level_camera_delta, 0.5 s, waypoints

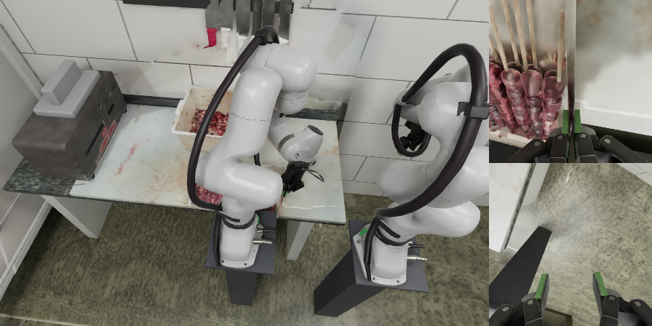R 645 903 712, 0 100 -1, 92 0 39, 56. L 181 1135 645, -27 92 -29, 96 25 -12, 8. Camera 1189, 0 81 58, 100 -1 0

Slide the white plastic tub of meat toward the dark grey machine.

R500500500500500500501 L516506498501496501493
